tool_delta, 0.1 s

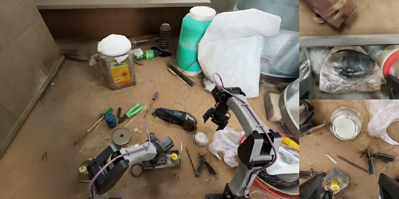R 342 715 411, -8 99 -8, 72 0 -69, 65. L 21 876 271, -1 99 11, 100 0 7, 82. Camera 916, 0 77 64, 100 1 0

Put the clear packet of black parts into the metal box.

R500500500500500500499 L501500488500500500499
